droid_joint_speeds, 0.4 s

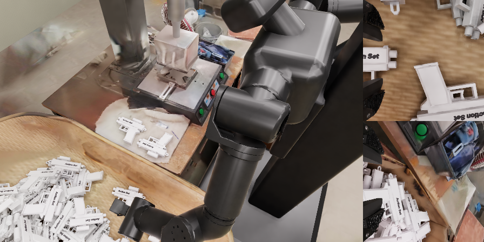R joints 87 -30 -6 -131 -49 -20 -39, 62 -448 124, 53 -49 -69, -64 -77 5, 55. L joints 1 40 -19 -68 53 45 3, 255 421 -144, 16 -3 -99, 10 -99 5, 60. Camera -15 549 975, 28 -51 -81, -88 -48 0

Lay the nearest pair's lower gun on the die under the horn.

[0.00, 0.00, 0.00, 0.00, 0.00, 0.00, 0.00, 0.32, -0.08, -0.06, -0.07, 0.17, -0.08, -0.09, -0.07, 0.44]
